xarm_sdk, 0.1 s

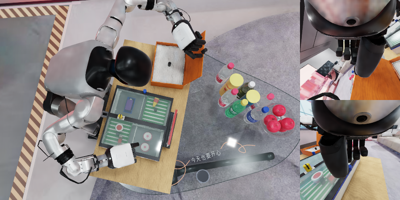R 125 -232 278, 2 25 -97, 88 45 13, 35, tips 6 87 208, -10 172 200, -14 78 131, -32 79 122, -52 87 116. L 377 242 409, 53 -2 -85, -18 97 -13, 33, tips -57 -94 195, -71 -173 185, -50 -79 119, -66 -79 108, -83 -83 96. Camera 234 -315 1457, -4 27 -96, 99 16 0
right.set_servo_cartesian([124.5, -232.0, 277.8, 172.2, -12.4, 118.8])
right.set_gripper_position(280)
right.move_thumb(6.2, 87.1, 207.6)
right.move_index(-9.9, 171.8, 199.5)
right.move_middle(-14.3, 78.3, 130.8)
right.move_ring(-31.7, 79.5, 121.8)
right.move_little(-51.6, 87.2, 115.5)
left.set_servo_cartesian([377.0, 241.9, 408.6, -171.0, 30.6, -165.1])
left.set_gripper_position(265)
left.move_thumb(-56.8, -93.9, 194.7)
left.move_index(-70.7, -173.3, 185.4)
left.move_middle(-49.7, -79.2, 119.1)
left.move_ring(-65.6, -78.5, 108.1)
left.move_little(-83.3, -83.5, 95.8)

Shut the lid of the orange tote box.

right.set_servo_cartesian([124.6, -232.0, 277.7, 172.3, -12.4, 118.9])
right.set_gripper_position(297)
right.move_thumb(6.2, 87.6, 207.7)
right.move_index(-9.9, 171.1, 199.5)
right.move_little(-51.5, 87.2, 115.2)
left.set_servo_cartesian([390.8, 241.1, 425.7, -177.1, 37.3, -170.3])
left.move_thumb(-56.9, -94.4, 194.8)
left.move_index(-70.7, -172.8, 185.4)
left.move_middle(-49.6, -79.1, 118.9)
left.move_ring(-65.6, -78.5, 108.0)
left.move_little(-83.2, -83.5, 95.8)
